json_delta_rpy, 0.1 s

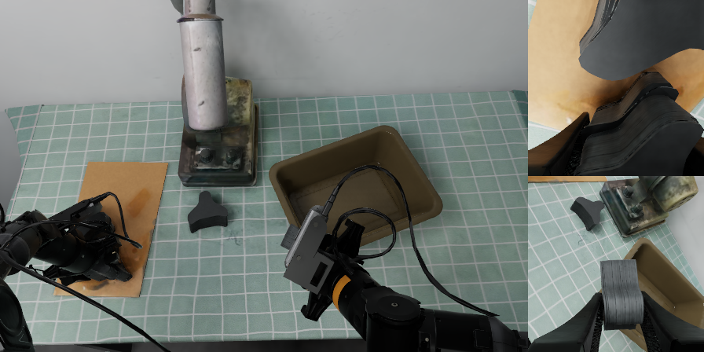R 176 -52 238, 61 29 -74, 76 -47 45, 32. L 213 353 39, 4 -11 -99, 44 -89 11, 60. Camera -7 6 853, 45 2 -89, -2 -100 -3

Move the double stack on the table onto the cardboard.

{"right": {"grip": 0.28}, "left": {"rotation": {"roll": -0.1, "pitch": -0.4, "yaw": 0.2}, "grip": 0.94}}
